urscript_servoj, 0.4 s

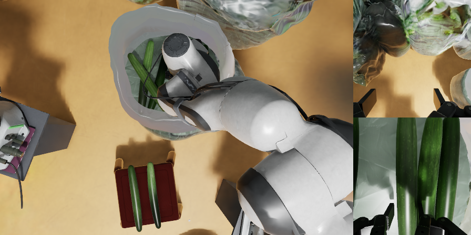R joints 52 45 -1 -109 -9 145 38, 365 -46 423, -2 -19 -98, 34 -92 18, 41. L joints 6 -62 5 -162 2 127 7, 350 536 888, 46 2 -89, 2 -100 -2, 88. Camera 169 -14 1431, 5 -4 -100, 35 -94 6
servoj([0.9152, 0.7925, -0.0227, -1.9048, -0.1490, 2.5222, 0.6665]) # right
rq_move(137) # right
servoj([0.1009, -1.0892, 0.0864, -2.8252, 0.0365, 2.2109, 0.1240]) # left
rq_move(0) # left

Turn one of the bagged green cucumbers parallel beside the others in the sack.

servoj([0.9178, 0.6621, 0.0211, -1.9070, -0.1368, 2.3981, 0.6596]) # right
